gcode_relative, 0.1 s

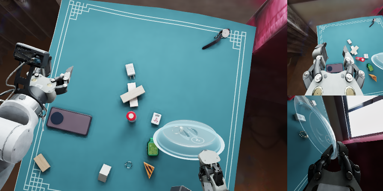R 290 -194 187, 92 37 -14, 24 -25 94, 9. L 452 244 291, 80 -12 -58, -14 -99 0, 48. Camera 305 -8 948, 16 3 -99, 17 -99 0

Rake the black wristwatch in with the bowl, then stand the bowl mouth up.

T1 G91 G1 X0.0 Y0.0 Z0.0 A0.0 B0.0 C0.0 S0.0
